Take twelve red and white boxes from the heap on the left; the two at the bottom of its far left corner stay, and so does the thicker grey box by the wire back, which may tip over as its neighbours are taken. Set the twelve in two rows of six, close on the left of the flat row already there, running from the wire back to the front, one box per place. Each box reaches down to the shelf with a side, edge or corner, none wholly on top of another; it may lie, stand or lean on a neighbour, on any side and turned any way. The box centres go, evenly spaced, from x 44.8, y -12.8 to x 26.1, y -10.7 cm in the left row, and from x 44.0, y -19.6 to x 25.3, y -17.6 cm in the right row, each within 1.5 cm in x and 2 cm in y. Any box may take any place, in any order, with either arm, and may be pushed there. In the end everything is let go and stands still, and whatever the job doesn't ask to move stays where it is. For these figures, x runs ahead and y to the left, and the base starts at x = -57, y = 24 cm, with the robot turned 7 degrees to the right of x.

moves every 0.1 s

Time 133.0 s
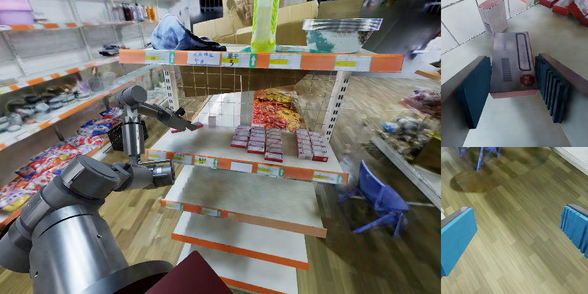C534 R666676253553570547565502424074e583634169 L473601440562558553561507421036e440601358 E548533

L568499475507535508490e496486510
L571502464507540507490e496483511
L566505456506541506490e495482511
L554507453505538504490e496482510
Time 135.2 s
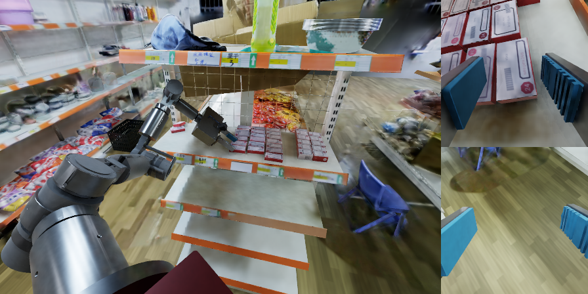C534 R666676253553570547565502424074e583634169 L515609412577563493477517404046e439590365 E548533

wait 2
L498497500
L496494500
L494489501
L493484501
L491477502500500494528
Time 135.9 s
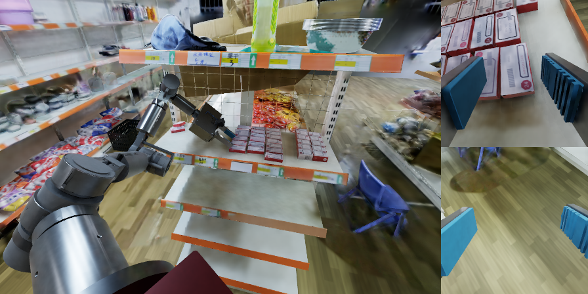C534 R666676253553570547565502424074e583634169 L513604413577563493477517404046e438588366 E548533

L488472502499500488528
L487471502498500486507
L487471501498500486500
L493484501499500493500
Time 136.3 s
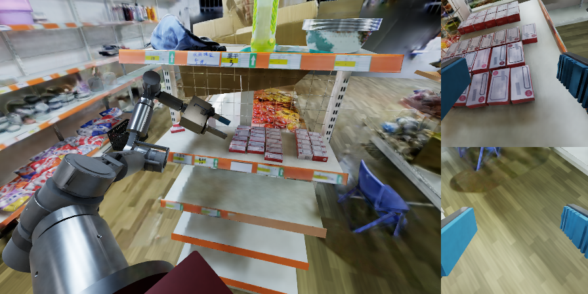C534 R666676253553570547565502424074e583634169 L508591413588546492481519404074e435587365 E548533

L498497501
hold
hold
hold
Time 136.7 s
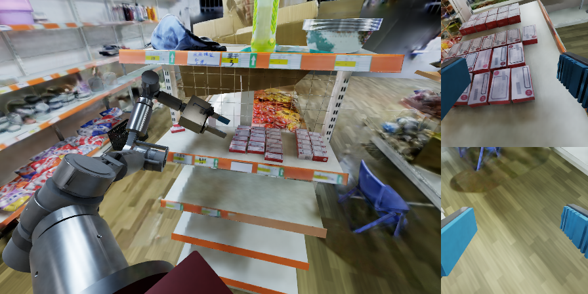C534 R666676253553570547565502424074e583634169 L507591413589546492481519404074e435587365 E548533

hold
hold
hold
hold
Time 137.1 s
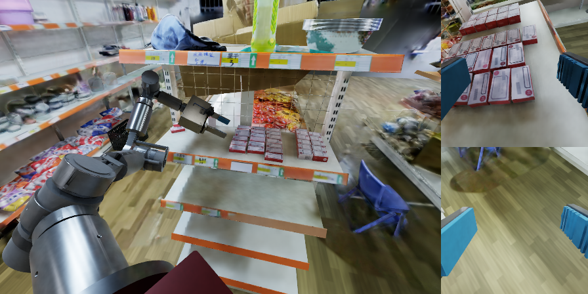C534 R666676253553570547565502424074e583634169 L507591413589546492481519404074e435587365 E548533

hold
hold
hold
hold
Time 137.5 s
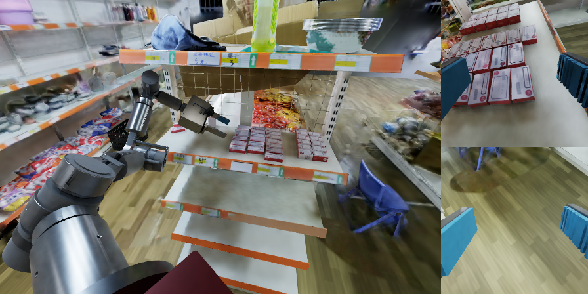C534 R666676253553570547565502424074e583634169 L507591413589546492481519404074e435587365 E548533

done
